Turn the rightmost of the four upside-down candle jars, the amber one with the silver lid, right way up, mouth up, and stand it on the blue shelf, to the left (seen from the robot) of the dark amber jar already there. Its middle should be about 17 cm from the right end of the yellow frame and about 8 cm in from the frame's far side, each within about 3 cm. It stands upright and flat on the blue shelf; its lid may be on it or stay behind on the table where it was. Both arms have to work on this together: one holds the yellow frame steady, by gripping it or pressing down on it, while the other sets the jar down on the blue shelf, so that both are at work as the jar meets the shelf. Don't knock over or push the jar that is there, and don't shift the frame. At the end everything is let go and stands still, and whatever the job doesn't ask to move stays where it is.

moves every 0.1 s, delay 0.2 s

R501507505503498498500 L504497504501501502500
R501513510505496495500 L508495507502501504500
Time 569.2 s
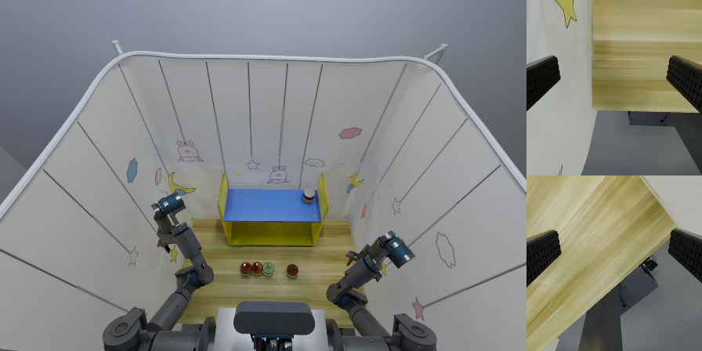C551 R611794344502600498570498429092e574765311 L406791364499600498600501502093e447750325

R500528520510493491500 L517486514506501505500
R500541529516491488500 L524478520510502506500e511503493
R495548530519491489500e490536415 L527471522513502504500e506503495
R490552530521491491500e505535403 L528468522514502501500
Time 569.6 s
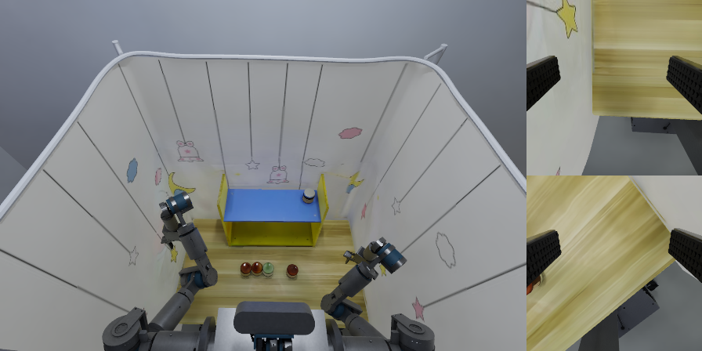C551 R613806353514598515576499435092e568771295 L413784370492599507600508501093e451749323

R480553521522493496500 L528468520515501498500
R472554513523497501500 L527465520516501497500
R459545498521499507500e519495393 L526466520515501496500e501498502
R449537484520499512500e533487399 L527466520515500495500e496500503
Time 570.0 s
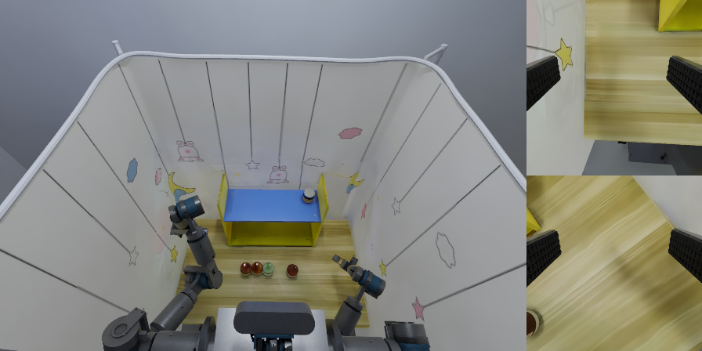C551 R607827365520585549580514442092e568778254 L424770379494595529600506502093e456748321

R446526475519495510500 L527467522516501495500
R443519469517493509500 L525468523516501494500
R442514469517490503500 L527471526514502495500e499503500
R444511469518487495500 L528474528513502497500e497505499
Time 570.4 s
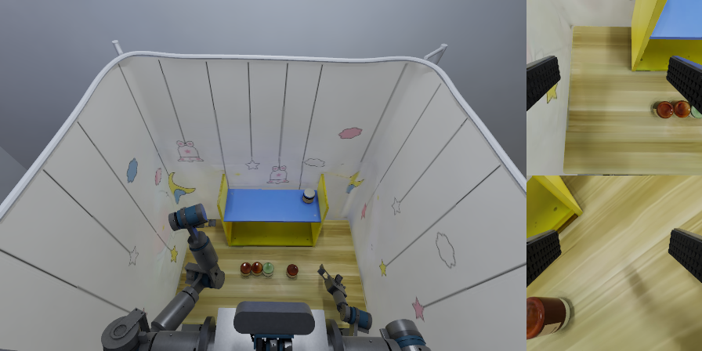C551 R581840357503566575579544458092e577769214 L439753389503585553600496501093e458747321

R448508474519484488500 L523482526510502500500
R453508478520482482500e505492490 L518490524507502501500
R460507485520482479500 L511496517504501501500
R465507489519483478500 L506500510
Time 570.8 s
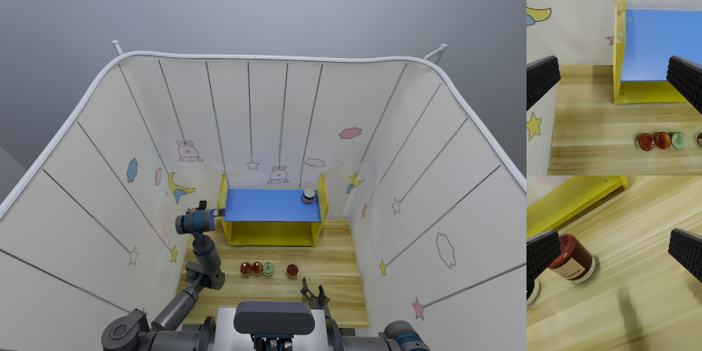C551 R560845347494542591594532491092e583764204 L447746400505576564600495498093e458747321

R474505494516486481500 L502501505
R481503497514489485500 Le493503503
R488502498509493490500 Le493503503
R492499499505496495500
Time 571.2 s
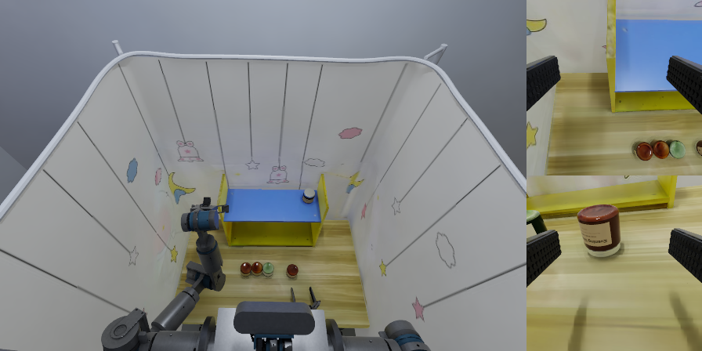C551 R551847344485525596599506514092e582766207 L450745402506576565600495496093e458748320

R495499499503498498500
R497499500
R498498500
R497498499
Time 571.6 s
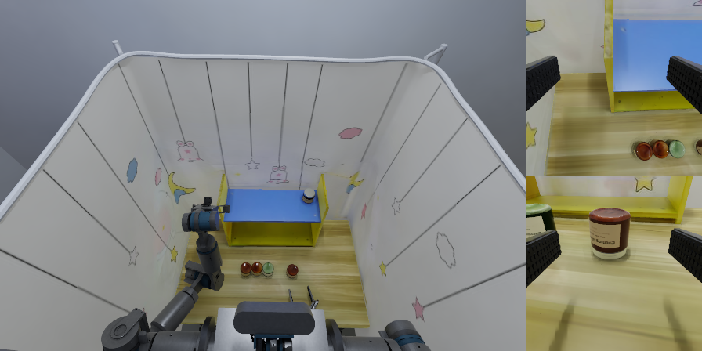C551 R550848344483521596599500517092e582769209 L449746402506576565600496496093e457748321

R498499499
R498499499
R498499499
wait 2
R496506511502500501500 L499512508500500501460
R492514523505500501500 L497524517500500501460
R491515528506501501500 L498528519500500500461
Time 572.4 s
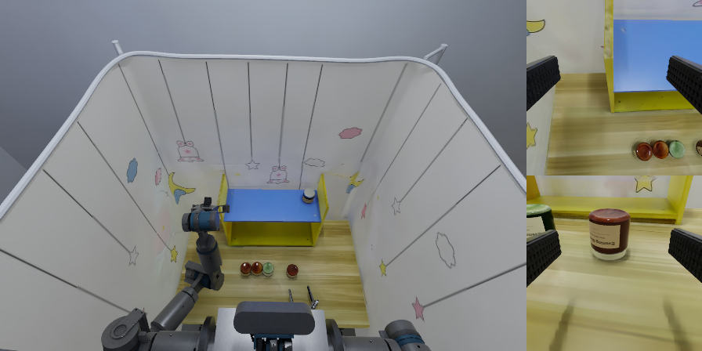C551 R548849345483520596598501517092e581771214 L449747404505576565600496497081e456750320

R491513528506501501500 L499527519500500500480
R491511528504500501500 L500523517
R493507529 L501521515
R495505526 L501516512
